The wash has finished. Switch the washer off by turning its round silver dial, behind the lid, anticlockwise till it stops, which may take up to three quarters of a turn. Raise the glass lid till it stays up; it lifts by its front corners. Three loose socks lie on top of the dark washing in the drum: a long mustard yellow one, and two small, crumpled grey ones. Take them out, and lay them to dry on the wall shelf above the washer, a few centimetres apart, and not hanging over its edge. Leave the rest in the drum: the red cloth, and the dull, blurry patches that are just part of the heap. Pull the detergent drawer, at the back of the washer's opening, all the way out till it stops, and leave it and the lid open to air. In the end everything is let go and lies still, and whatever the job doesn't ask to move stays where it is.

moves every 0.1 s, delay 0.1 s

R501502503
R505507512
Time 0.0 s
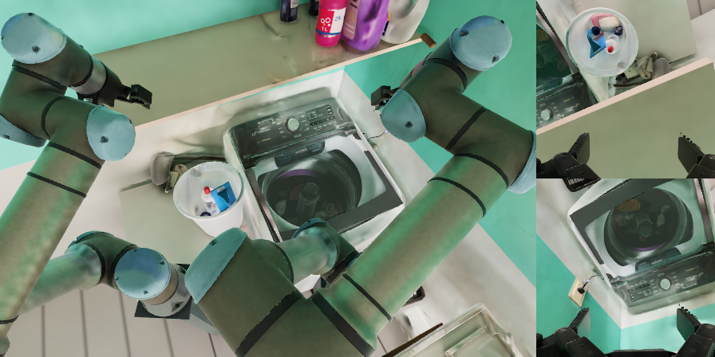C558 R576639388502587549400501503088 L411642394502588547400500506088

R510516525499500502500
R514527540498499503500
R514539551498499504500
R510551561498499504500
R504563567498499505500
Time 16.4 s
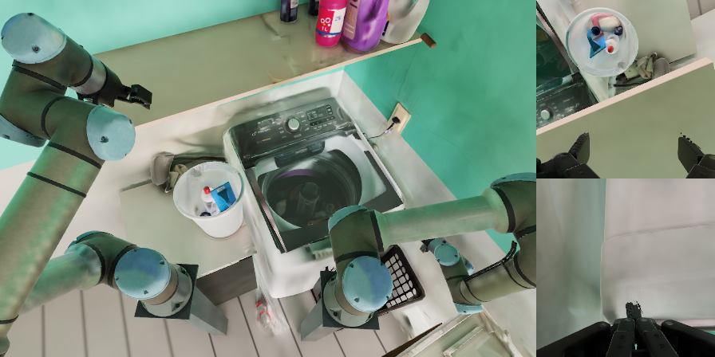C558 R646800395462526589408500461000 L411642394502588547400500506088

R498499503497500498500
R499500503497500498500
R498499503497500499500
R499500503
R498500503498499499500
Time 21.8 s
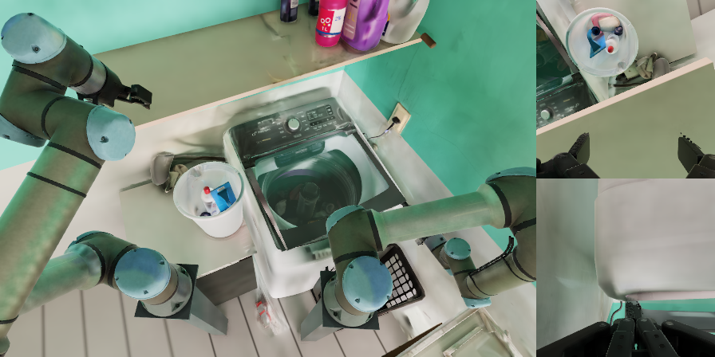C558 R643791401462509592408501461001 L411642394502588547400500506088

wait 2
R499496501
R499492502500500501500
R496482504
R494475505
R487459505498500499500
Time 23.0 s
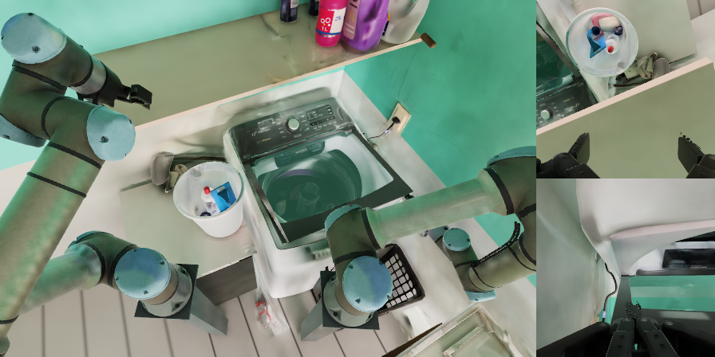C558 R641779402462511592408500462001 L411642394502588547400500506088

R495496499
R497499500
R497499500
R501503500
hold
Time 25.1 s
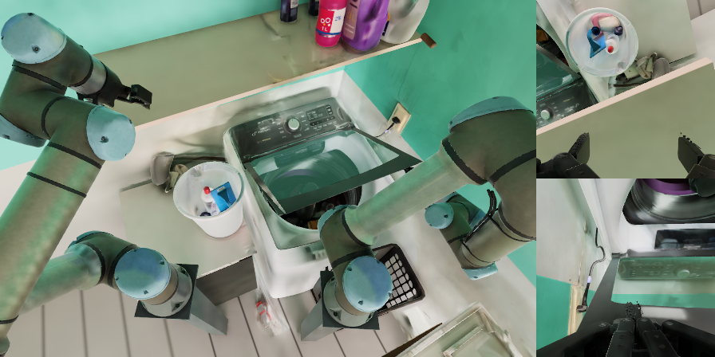C558 R626736413463533587408500461001 L411642394502588547400500506088

R471455534491500496500
R470459537492500497500
R471460540493500496500
R478473531496499497500
R486482521
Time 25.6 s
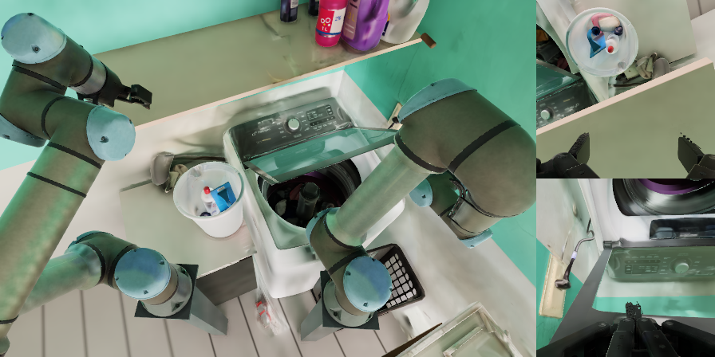C558 R613718429465547581408499461001 L411642394502588547400500506088

R492491512
R491490513499500500500
R491491513
R491490514
R492490513500500499500
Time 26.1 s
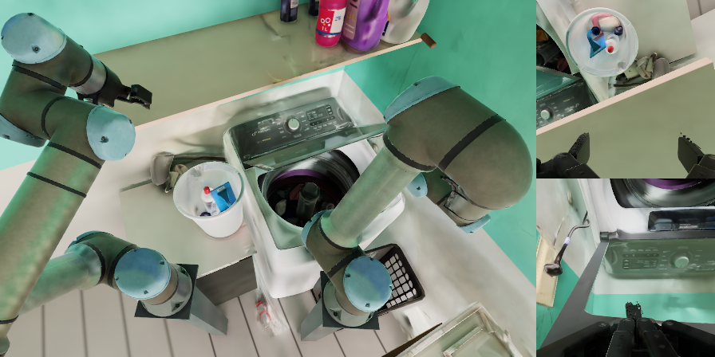C558 R609713436466549580408499461001 L411642394502588547400500506088

R493492511
R493493511499500499500
R492493513
R491492514
R491492514
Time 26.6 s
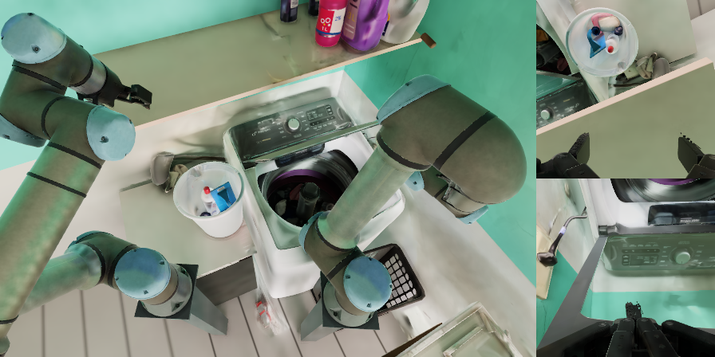C558 R606710441466550580408499462001 L411642394502588547400500506088

R491493514
R491494514
R491494514499499499500
R492495512
R492496512
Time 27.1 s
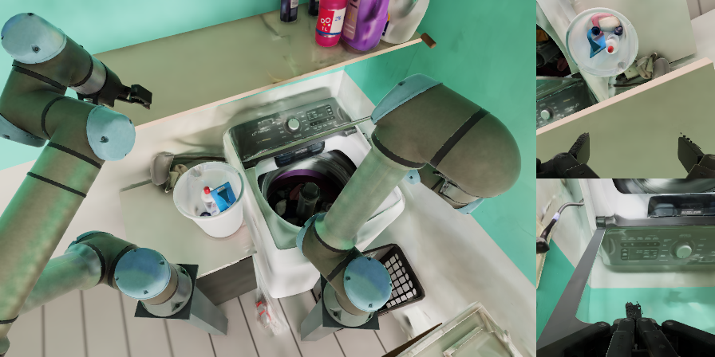C558 R602708447466551579408499461001 L411642394502588547400500506088

R492495513
R491496515
R491496515
R491497514
R491496515
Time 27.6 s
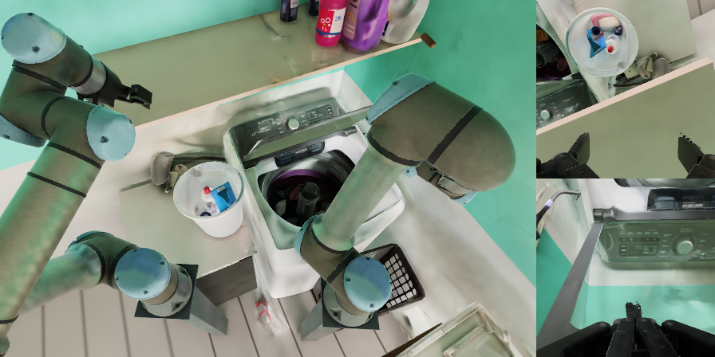C558 R599706452466551579408499461001 L411642394502588547400500506088

R491496515
R493497512
R493497512
R493498513
R491497516501500500500
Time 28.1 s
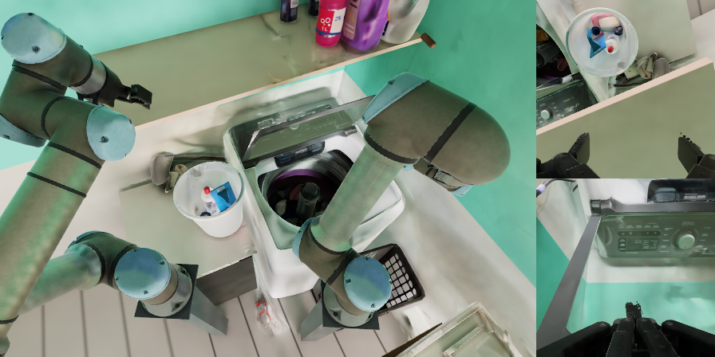C558 R596705458466551579408499461001 L411642394502588547400500506088

R491498515
R491498515
R491498515
R492497515
R493498513
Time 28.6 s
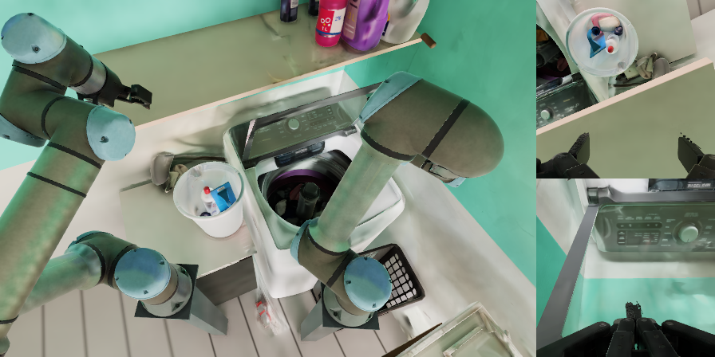C558 R593704465466550579408500461001 L411642394502588547400500506088

R493499513501500500500
R492499514
R492499515
R492499515501500501500
R492499515
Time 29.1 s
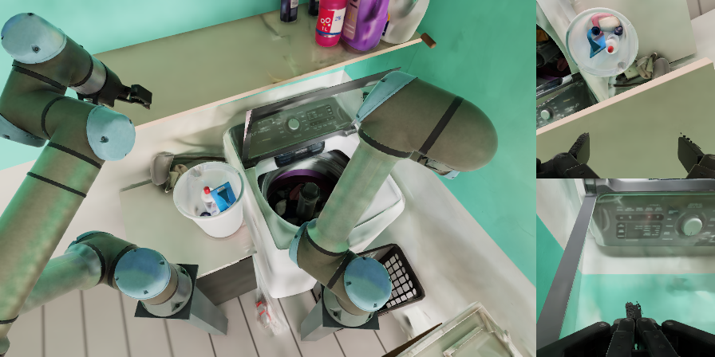C558 R590703471466549580408500461001 L411642394502588547400500506088

R491499516
R491498515
R493499512
R493500512
R493500514501500500500
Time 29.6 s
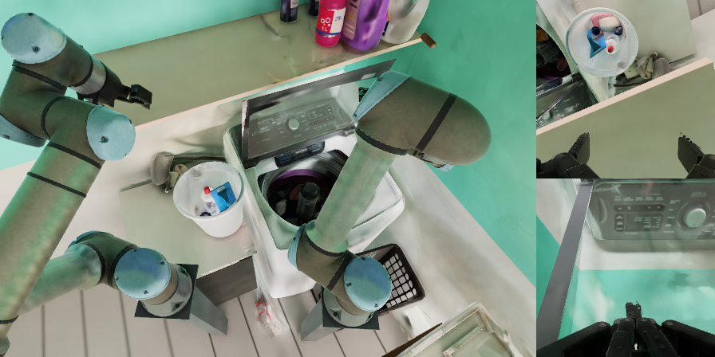C558 R587703477466549580408499461001 L411642394502588547400500506088

R492500516
R492500516
R492500515501500501500
R492500515
R493500515
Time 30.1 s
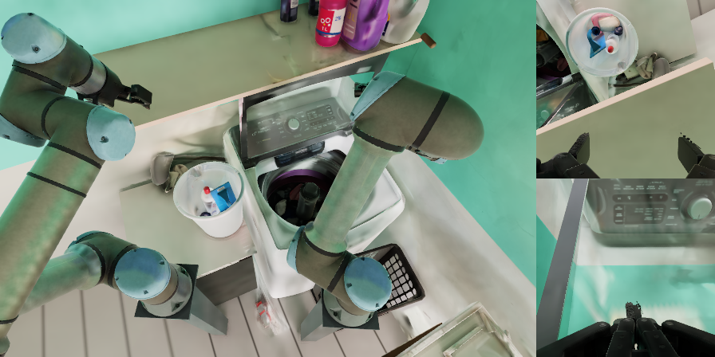C558 R584703484465547581408499461001 L411642394502588547400500506088

R493500513
R494500512501500500500
R495500510
R495500511
R495500510
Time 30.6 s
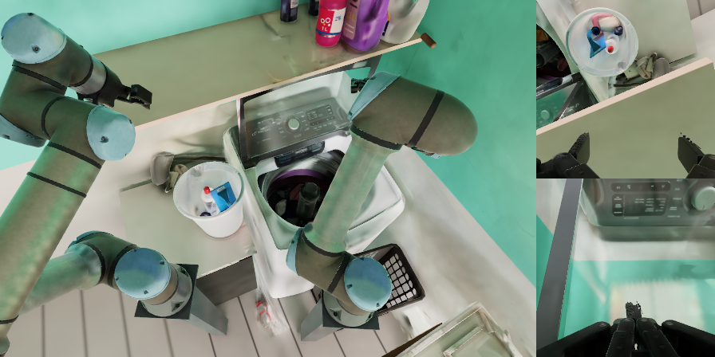C558 R581702489465546582408499461001 L411642394502588547400500506088

R495501509
R496501508
R497501507
R497501506501500500500
R497501505
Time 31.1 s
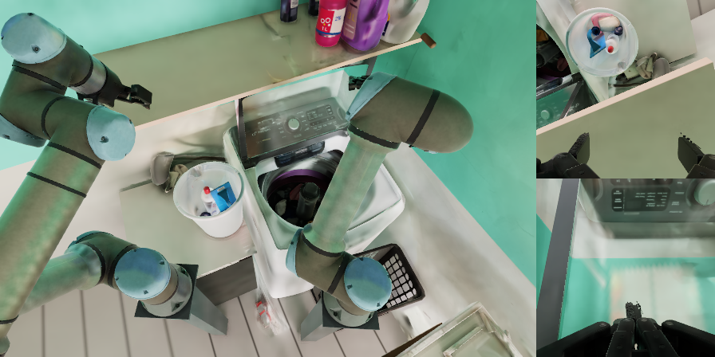C558 R580702493465546582408500461001 L411642394502588547400500506088

R497500505
R497500505
R498500505
R498501504
R498501504
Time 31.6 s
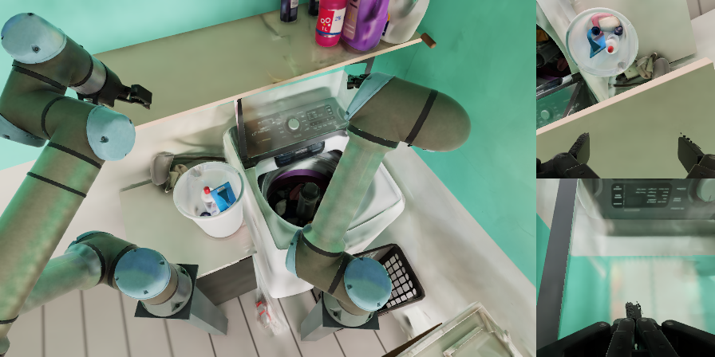C558 R579702495465545582408500461001 L411642394502588547400500506088

R498501503
R498500503
R499500503
R499501503
R499501503
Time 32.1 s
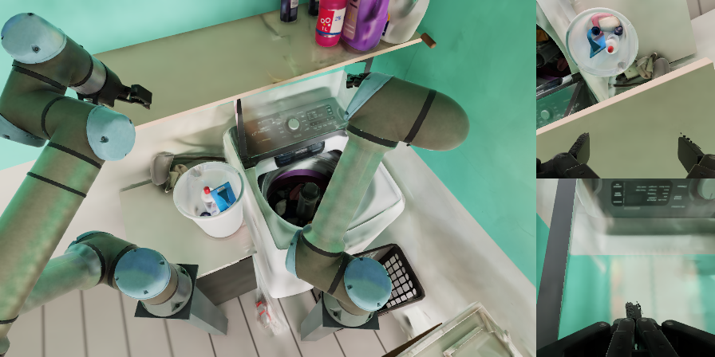C558 R578702496465545582408500461001 L411642394502588547400500506088

R498501503
R498500503501500501500
R498501503
R498500503
R499500503
